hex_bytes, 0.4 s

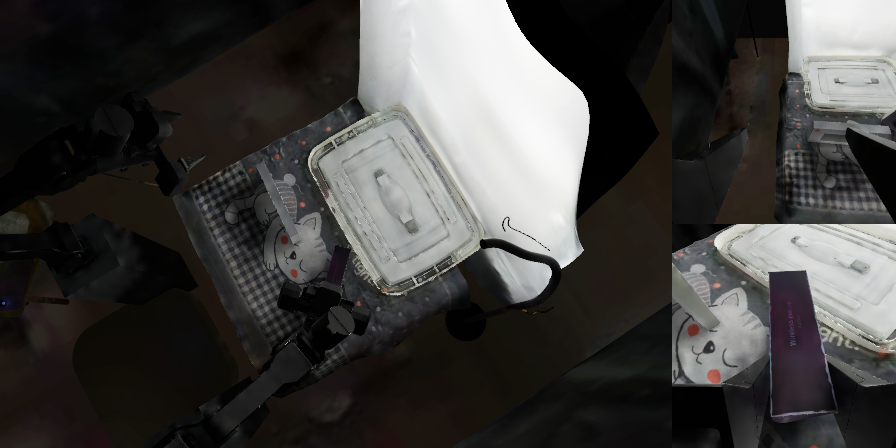R -8 1223 78, 22 68 70, 95 3 -32, 32. L -271 1006 335, 66 64 40, 52 0 -86, 86. Camera 1284, 0 99 17, 100 0 0

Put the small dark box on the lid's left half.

8CE7F9741800800800FFF800800800800800800018
